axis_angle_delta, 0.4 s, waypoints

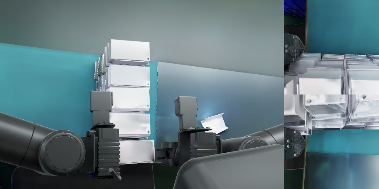R 136 -108 84, 0 5 -100, -6 -100 -5, 0. L 150 72 84, 0 -5 -100, -6 -100 5, 0. Camera 146 206 967, 16 -30 -94, -6 -96 29

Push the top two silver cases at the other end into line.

right position: 0.3 1.1 0.1; rotation: 0.19 -0.64 0.74 0.3
left position: 0.1 -0.4 0.1; rotation: -0.31 -0.32 -0.89 0.2
